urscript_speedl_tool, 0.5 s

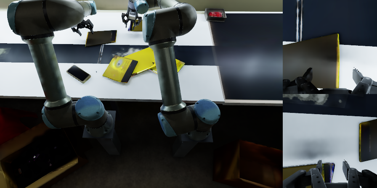R -97 918 1065, -22 98 2, -97 -22 5, 48. L -403 931 1012, 23 97 0, -97 23 -1, 88. Camera 970, -1 87 49, 100 2 0

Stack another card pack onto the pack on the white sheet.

speedl(in_tool([0.086, 0.131, 0.045, -0.02, 0.02, -0.02]), a=5) # right
rq_move(115) # right
speedl(in_tool([0.000, 0.000, 0.000, 0.00, 0.00, 0.00]), a=5) # left
rq_move(0) # left
